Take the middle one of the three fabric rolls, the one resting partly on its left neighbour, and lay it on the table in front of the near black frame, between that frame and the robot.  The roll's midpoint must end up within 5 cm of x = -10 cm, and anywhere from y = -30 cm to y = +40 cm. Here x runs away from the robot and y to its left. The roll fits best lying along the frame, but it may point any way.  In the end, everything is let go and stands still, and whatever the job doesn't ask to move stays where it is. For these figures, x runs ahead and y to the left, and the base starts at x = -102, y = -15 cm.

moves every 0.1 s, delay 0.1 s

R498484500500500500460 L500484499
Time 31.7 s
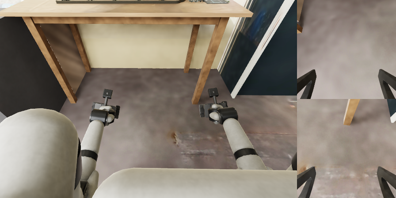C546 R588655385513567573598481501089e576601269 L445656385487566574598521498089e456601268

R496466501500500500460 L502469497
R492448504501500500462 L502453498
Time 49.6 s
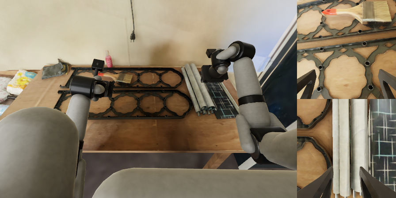C546 R571610389496588548600502504038e576583294 L446612380488566574598521497089e449598268

B519502500
B519501500
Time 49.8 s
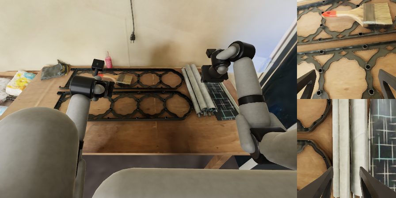C546 R571610389496588548600502504038e576583294 L446612380488566574598521497089e449598268

B519501500
B519501500
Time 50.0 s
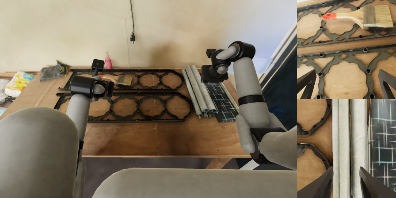C546 R571610389496588548600502504038e576583294 L446612380488566574598521497089e449598268

B519501500
B519502500
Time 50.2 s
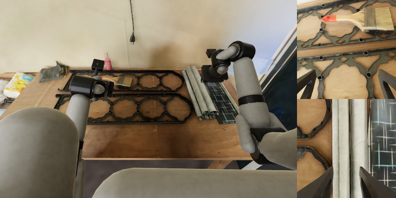C546 R571610389496588548600502504038e576583294 L446612380488566574598521497089e449598268

B520502500
B520502500
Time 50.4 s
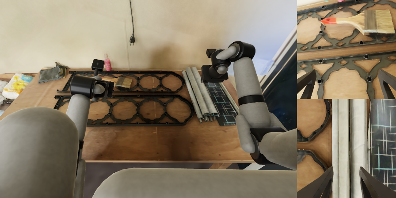C546 R571610389496588548600502504038e576583294 L446612380488566574598521497089e449598268

B520502500
B519501500
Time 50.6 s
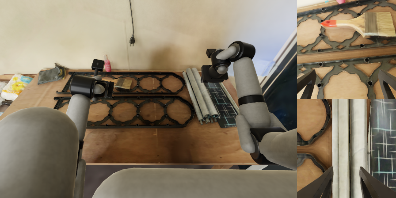C546 R571610389496588548600502504038e576583294 L446612380488566574598521497089e449598268

B519501500
B514501500
